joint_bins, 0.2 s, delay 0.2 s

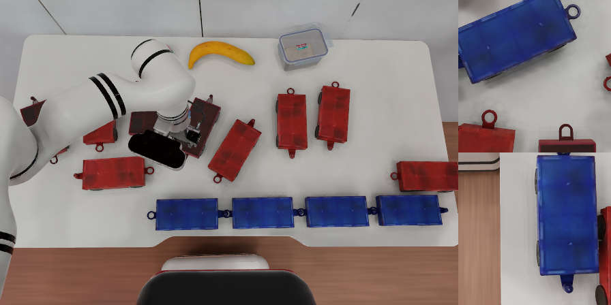R joints 7 52 -120 -50 -75 -62 52, 204 -598 114, 9 -1 -100, 100 -1 9, 35. L joints -82 -98 145 51 93 76 -30, 374 71 126, 0 1 -100, 40 92 1, 34. Camera 149 -8 858, 25 -3 -97, -2 -100 3

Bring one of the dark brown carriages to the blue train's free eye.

128 128 128 128 128 128 128 142 139 127 135 141 135 119 119 138
